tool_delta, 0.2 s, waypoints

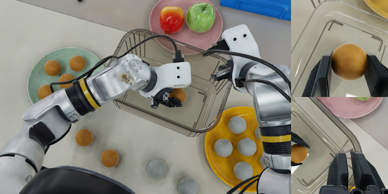R 165 575 291, -23 80 55, 92 0 38, 7. L 82 652 258, 68 73 -2, -1 -2 -100, 34. Camera 695, 0 93 37, 100 0 0

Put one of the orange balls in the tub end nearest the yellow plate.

R500500500500500500493 L499505517500500501490
